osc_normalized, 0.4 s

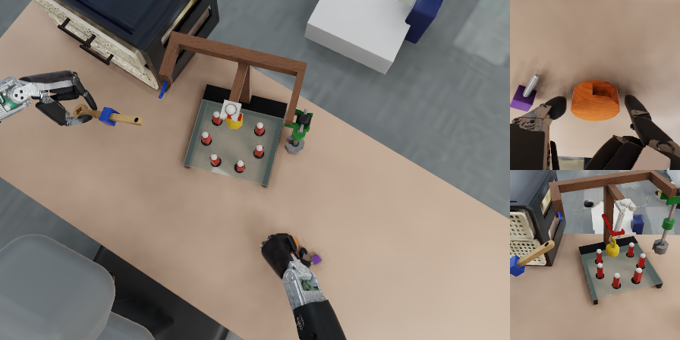R 328 -287 9, 50 2 -87, -4 100 0, 60, tips 22 3 163, 10 76 151, -2 34 79, -16 33 80, -26 24 71. L 408 206 159, 5 -60 -80, 100 3 4, 13, tips -23 31 158, -10 53 146, 2 34 81, 17 32 80, 27 23 72. Camera 226 -231 1097, 21 8 -97, 39 -92 1

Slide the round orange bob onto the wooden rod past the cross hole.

[-0.001, 0.002, 0.003, 0.000, 0.000, 0.000, 0.60, 0.001, 0.036, -0.003, -0.002, -0.039, 0.000, 0.000, 0.000, 0.000, 0.000, 0.000, 0.000, 0.000, 0.000, 0.000, 0.000, 0.000, 0.000, 0.000, 0.000, 0.000, 1.00, 0.000, 0.000, 0.000, 0.000, 0.000, 0.000, 0.000, 0.000, 0.000, 0.000, 0.000, 0.000, 0.000, 0.000, 0.000]
